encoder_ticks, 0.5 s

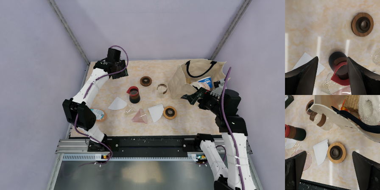R joints -4 34 47 -42 -20 24, 221 -250 238, 84 27 -47, 0 -86 -51, 87. L joints -18 98 96 -48 -8 -25, 419 182 214, 64 -7 -77, 12 -98 18, 54. Camera -106 20 854, 50 3 -87, 1 -100 -3
1997,2440,2586,1575,1824,2325,87,1840,3159,3139,1499,1958,1762,54

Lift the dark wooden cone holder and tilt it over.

1997,2440,2586,1575,1824,2325,87,1782,3359,3320,1486,1926,1808,54
